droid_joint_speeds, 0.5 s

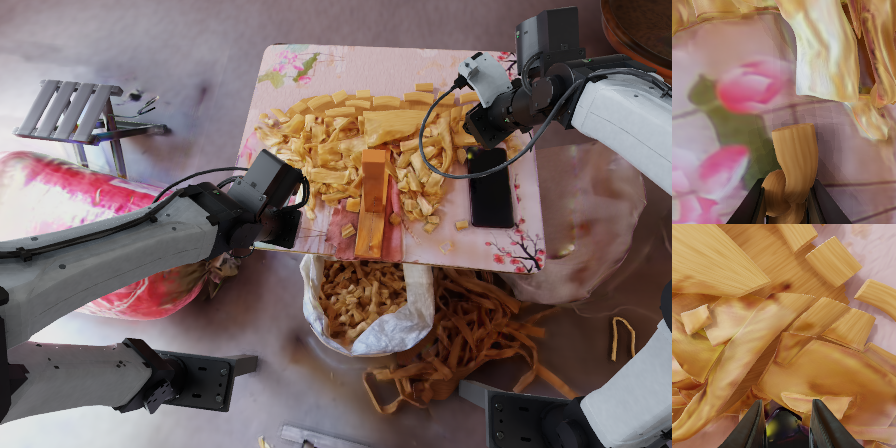R joints 14 119 92 -36 -8 -29, 483 -170 80, 41 24 -88, 68 -73 12, 24. L joints -31 93 46 -25 -7 -20, 285 162 15, 33 -5 -94, -17 -99 0, 21. Camera 90 10 611, 32 8 -94, 11 -99 -5

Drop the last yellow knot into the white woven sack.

[0.01, 0.19, 0.41, -0.41, 0.08, -0.18, 0.76, 0.00, 0.00, 0.00, 0.00, 0.00, 0.00, 0.81]
